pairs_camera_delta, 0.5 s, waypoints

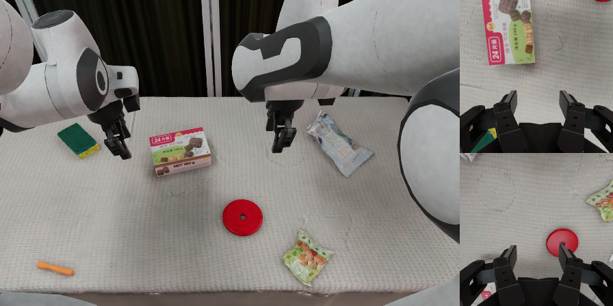R 96 -36 849, -10 64 76, 14 77 -62, 55. L -239 -22 898, 15 60 79, 19 77 -61, 55. Camera 837, 0 -63 -77

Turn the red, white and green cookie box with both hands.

R: position x=-60 y=-14 z=+76 rotation rx=-1.0 ry=-4.3 rz=-0.1 grip=-1 | L: position x=+10 y=-4 z=+81 rotation rx=+0.3 ry=+0.2 rz=-5.4 grip=+1
